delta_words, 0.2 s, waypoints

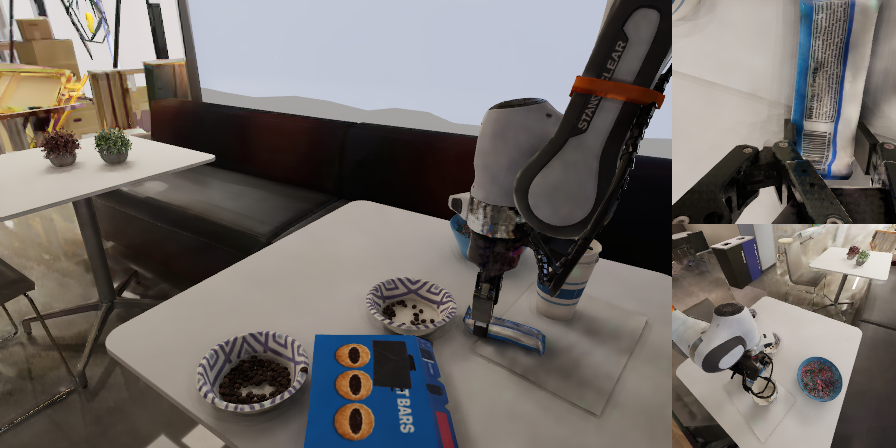R 235 430 566, 0 100 0, -45 0 -89, 44. Camera 445, 0 41 91, 100 1 0

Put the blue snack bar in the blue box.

R right 0 tipaway 0 close 41
